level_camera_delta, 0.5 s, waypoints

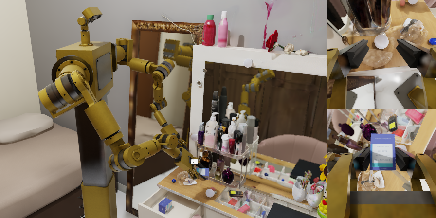R 211 857 1345, 62 70 36, -11 54 -84, 46. L 136 912 1628, 54 70 -47, -66 0 -76, 58. Camera 1104, 0 34 94, 100 0 0

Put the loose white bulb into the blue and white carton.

R444520550539522530496 L500500500500500500501
